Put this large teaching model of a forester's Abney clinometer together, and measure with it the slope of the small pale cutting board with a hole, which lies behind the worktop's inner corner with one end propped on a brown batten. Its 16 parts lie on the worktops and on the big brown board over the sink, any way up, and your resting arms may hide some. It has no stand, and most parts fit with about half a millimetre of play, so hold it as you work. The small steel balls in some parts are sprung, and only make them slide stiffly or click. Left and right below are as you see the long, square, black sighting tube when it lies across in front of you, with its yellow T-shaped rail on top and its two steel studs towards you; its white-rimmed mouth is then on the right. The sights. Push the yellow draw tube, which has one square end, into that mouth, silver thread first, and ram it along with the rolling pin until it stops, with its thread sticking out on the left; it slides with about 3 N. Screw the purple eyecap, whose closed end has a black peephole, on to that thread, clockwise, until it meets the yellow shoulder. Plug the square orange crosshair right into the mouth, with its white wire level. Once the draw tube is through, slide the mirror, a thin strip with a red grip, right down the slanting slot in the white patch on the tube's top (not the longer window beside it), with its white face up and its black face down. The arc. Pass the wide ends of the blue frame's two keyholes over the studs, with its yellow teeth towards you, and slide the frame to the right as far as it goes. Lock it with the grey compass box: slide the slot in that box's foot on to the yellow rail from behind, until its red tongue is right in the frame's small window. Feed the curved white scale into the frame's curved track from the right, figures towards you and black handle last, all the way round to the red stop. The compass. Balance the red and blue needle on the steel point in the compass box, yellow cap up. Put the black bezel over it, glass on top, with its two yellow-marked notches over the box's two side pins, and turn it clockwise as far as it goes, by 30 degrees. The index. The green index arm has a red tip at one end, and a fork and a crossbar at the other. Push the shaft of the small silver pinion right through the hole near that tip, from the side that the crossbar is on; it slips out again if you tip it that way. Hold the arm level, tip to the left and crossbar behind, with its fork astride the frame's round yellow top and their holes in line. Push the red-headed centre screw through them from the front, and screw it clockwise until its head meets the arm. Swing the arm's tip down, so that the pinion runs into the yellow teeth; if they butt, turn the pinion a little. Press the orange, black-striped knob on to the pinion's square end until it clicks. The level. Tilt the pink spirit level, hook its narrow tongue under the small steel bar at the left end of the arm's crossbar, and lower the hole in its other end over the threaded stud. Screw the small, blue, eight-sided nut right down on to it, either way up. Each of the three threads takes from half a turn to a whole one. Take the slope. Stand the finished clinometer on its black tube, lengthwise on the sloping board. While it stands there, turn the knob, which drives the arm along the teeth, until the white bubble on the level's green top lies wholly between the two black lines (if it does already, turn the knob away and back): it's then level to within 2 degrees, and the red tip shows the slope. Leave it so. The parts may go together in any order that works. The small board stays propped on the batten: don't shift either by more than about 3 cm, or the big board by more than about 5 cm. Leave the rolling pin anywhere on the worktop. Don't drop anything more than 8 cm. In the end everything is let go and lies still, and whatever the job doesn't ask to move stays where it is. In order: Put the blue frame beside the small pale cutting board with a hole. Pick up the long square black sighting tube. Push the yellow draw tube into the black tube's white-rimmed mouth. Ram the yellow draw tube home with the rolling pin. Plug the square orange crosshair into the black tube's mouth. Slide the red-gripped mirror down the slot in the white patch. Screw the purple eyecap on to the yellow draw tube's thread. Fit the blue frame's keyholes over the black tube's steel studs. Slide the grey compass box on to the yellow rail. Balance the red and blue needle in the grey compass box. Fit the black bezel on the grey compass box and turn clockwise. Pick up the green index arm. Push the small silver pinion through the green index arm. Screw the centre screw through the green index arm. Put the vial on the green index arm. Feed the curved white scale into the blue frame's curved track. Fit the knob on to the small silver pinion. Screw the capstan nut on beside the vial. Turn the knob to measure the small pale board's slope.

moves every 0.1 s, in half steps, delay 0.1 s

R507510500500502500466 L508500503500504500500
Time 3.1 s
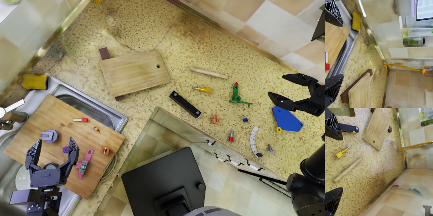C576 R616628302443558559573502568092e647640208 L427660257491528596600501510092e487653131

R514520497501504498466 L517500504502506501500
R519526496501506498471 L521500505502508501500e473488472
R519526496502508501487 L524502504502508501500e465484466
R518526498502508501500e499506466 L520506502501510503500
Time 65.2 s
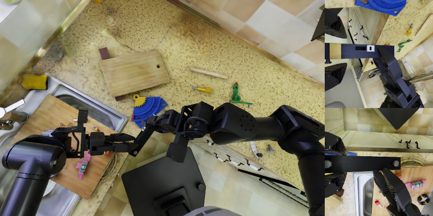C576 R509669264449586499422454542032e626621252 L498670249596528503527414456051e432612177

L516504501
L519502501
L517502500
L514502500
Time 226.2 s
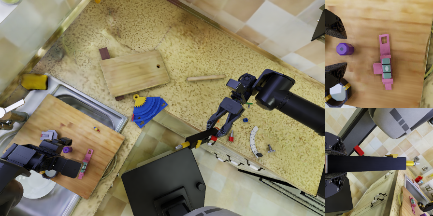C576 R573667254447534422448560561032e652603245 L424691240500600501463501407049e421591162

L503504502499500502460
L504500501498500499460
L504500501498500499475
L503500502500500500475
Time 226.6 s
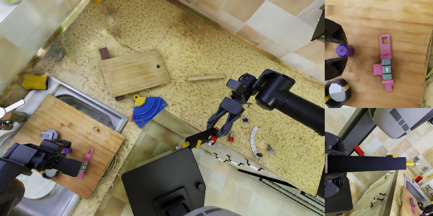C576 R573667254447534422448560561032e652603245 L424692240499600500464500407026e421591162

L503500502500502500475
hold
hold
hold
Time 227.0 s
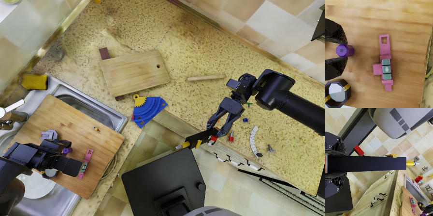C576 R573667254447534422448560561032e652603245 L424692240499600500463500407026e421591162

hold
L500488500
L500476500
L499468502
L496468502
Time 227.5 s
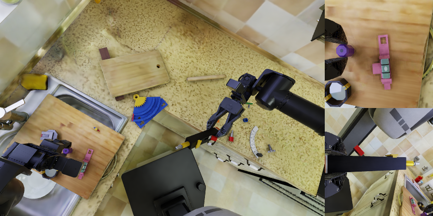C576 R573667254447534422448560561032e652603245 L425690240500600499463499407026e421590162

L499468502
L502468501501498498490
R498500499 L503466502
L502466501501498498490
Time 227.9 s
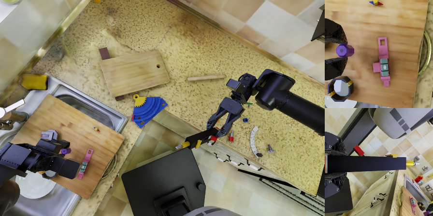C576 R573667254447534422448560561032e652603245 L426684240500600499463500407026e421589160

L503466502
L503466502502498497490
L501476503
R498502499e498490506 L506482502502496497490
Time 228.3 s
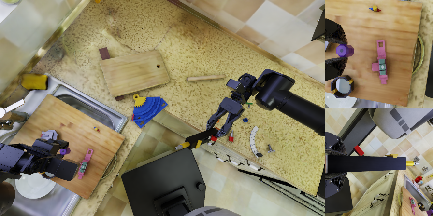C576 R573667254447534422448560561032e652603245 L427678240502600500464501407026e421587159

Re498488506 L517482500502496494490
R500502500 L522480500500496493490
L522480500500494493490
R497504498 L522480500503494492490
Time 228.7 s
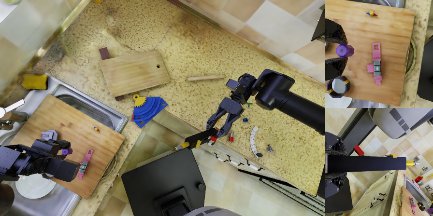C576 R573667254447534422448560561032e652602246 L431676240507600500466502406026e421587158

R497504498500502500490 L522478500503496492490
R497502498 L511484502501496496490
R498500496 L513488502502496494490
L520488502501496491490
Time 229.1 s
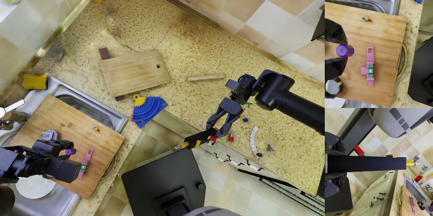C576 R572668254447534422448560562032e652602246 L435673240512599501469505405026e420586156

L524486500501496491490
R498502499 L524488500501494491490
R498502499 L524488500501494491490
L524488500501494491490
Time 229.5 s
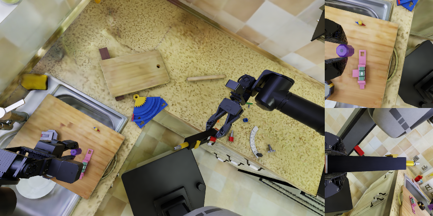C576 R572668253447534422449560561032e652602246 L441671240519598502473507404026e420586155

L524488500501494491490
L524488500501494491490
Re501490503 L524488500501496491490
Re499488504 L524486500501496491490
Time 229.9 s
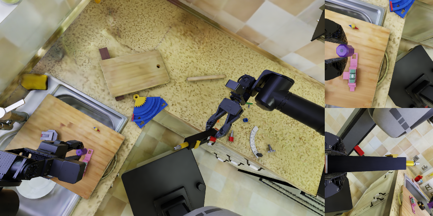C576 R572668253446534423449560561032e652602246 L446669240525597503477509403026e420586154

L524486500501494491490
L524486500501494491490e500508490
L524488500501494491490e500510490
L524488500500494490490
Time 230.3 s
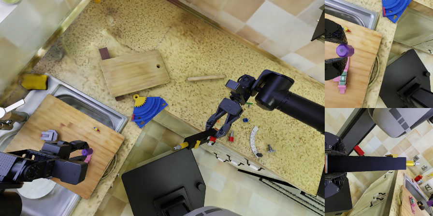C576 R572668253447534423448560562032e652601246 L452666240531595505480511403026e420586153

L524488500501496491490
L526486501501496491490
L526486498501494491490
L524486500501494491490
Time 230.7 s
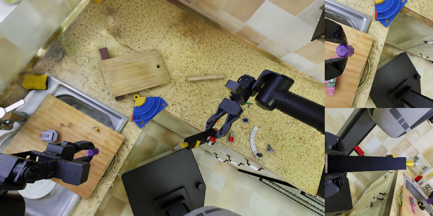C576 R572668253447534422449560561032e652601246 L458664240538592506484512402026e420587152

L524488500500494490490
R502500501 L524488500500494490490
L524486500501494491490
L513490499
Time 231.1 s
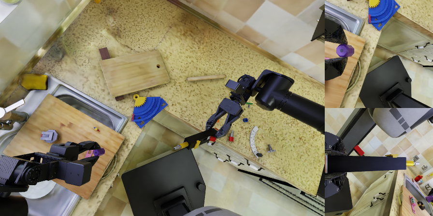C576 R572668253446534423449560562032e652601247 L464662240544589507489513401026e420587152

L513490499501498496490
L519488501500496493490
L526486501501494491490
L524488500501494491490
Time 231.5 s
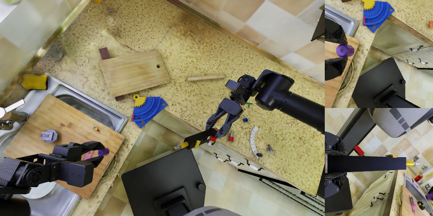C576 R572668253447534423449560562032e651600247 L468660240548587509492514401026e420587151

R502498501e498490506 L524488500500496490490
Re498490506 L524486500500496490490
L524486500500494493490
L516490499501496496490
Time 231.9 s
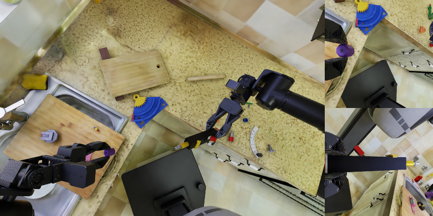C576 R572667254447534422448560561032e651600247 L474658240554584510496514401026e420587150

L514490500499496494490
L519486501500496493490
L524486500501496491490
L526486501501496491490
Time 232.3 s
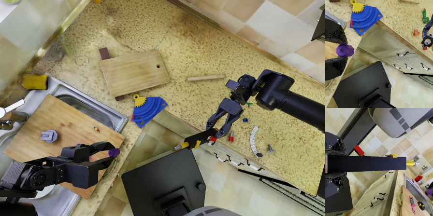C576 R573668253447534422449560561032e651599247 L478656240558581511499514401026e420587150

L524486500498494492490
L524486500498494492490
L524486500501496491490
R502500501 L516490501502496494490
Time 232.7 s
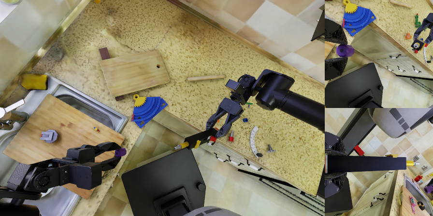C576 R572668254447534422448560561032e651599247 L484653240563577513504514401026e420587149

L517488500499496494490
L520486499500496493490
L524484500501496491490
R500498500 L524486500498496492490
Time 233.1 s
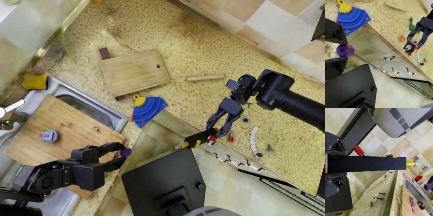C576 R573668254447534423449560562032e651599247 L489650240567573515508513401026e420586149

Re497490505 L524486500498496492490
Re495490507 L526484501500496493490
R502502501 L524486500500496493490
L519488501500496493490
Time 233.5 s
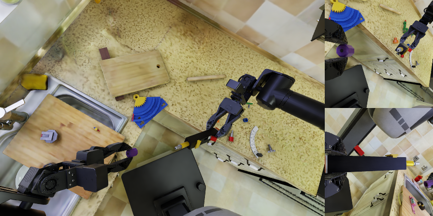C576 R573667254447534423449560562032e651598248 L494648240571569516511512401026e420587149

R500500500 L519488501500496493490
L522486500500496493490
L523486499500496493490
L523486499498496492490
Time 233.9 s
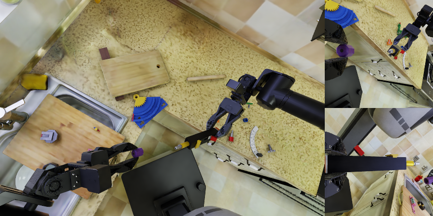C576 R573667254447534422449560561032e651598248 L498646240574565518514511402026e420587149

R500498500 L524486500498494492490
L524486500500494493490
R502498501 L526484498500496493490
L518488498499498494490
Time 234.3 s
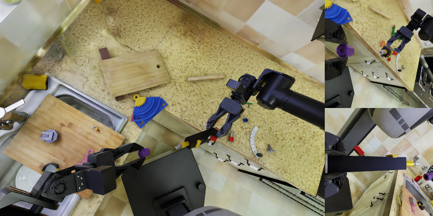C576 R573667254447534423449560562032e651598248 L504643240577561520518509402026e420587149

L517488500499498494490e501510498
L523488501500496493490e500512500
L529484500500496493490
L527486499498496492490
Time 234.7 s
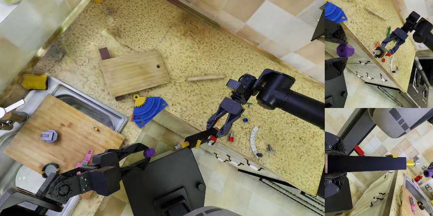C576 R573667254447534423449560562032e651598248 L508641240579557522521508403026e421588149

L524484500498496492490
R502500501500498500490 L523488499500496493490
Re495492507 L520488499501498496490
L518490498499498494490
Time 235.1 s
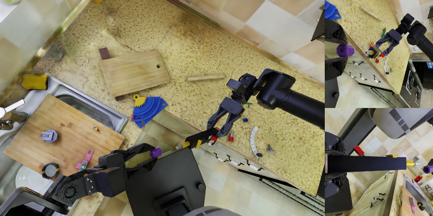C576 R573667254447533422448560561032e651598248 L513638240582552524525505403026e421588150

L516492501
L516494501499498497490
L516496501
L514496500499500497490
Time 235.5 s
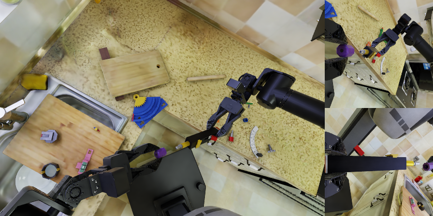C576 R573667254447534422448560561032e651597249 L516637240583551525526504404026e421589151

L513496502
L511498502501498498490
L509498501
R500498500 L508498498499500497490
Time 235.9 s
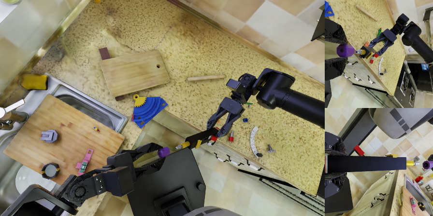C576 R573667254447534422448560561032e650597249 L519637241583549525527504404026e421589152

L507498500
L509498501
L506498502501498498490
L507498500
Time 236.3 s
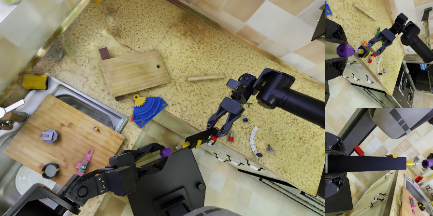C576 R573667254447534422448560561032e650597249 L521636241584548526527504404026e421590153

L506500499
L504504501
L506504502
L506504502
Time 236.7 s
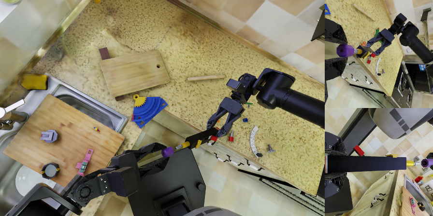C576 R573667254447534422448560561032e650597249 L522636241584548526527504404026e421590153

Re497490505 L506504502
Re497490505 L506506502
L504504501
hold
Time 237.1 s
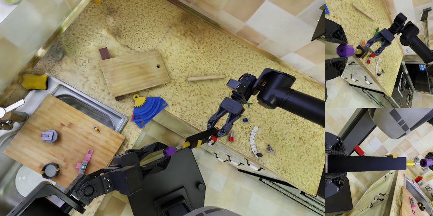C576 R573667254447534422448560561032e650596249 L523637241584548526527504404026e421591154

hold
hold
hold
hold
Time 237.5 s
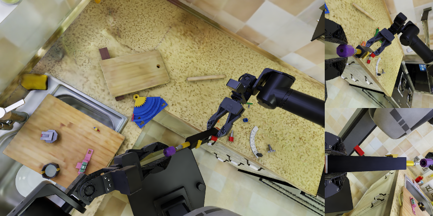C576 R573667254447534422448560561032e650596249 L523637241584548526528504404026e421591155

hold
hold
L500502500497500501506
L503504499494500501500
